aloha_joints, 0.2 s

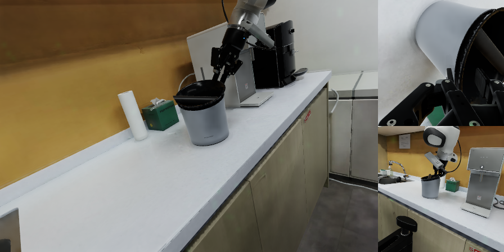R joints 0 9 -18 -119 49 129 -40, 616 -76 190, 33 47 -82, 8 85 52, 36. Camera 195 456 291, 73 -60 -34, -68 -69 -25
[0.000, 0.161, -0.309, -2.079, 0.859, 2.249, -0.702, 0.40]

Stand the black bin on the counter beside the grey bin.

[0.001, 0.162, -0.308, -2.081, 0.860, 2.260, -0.703, 0.41]
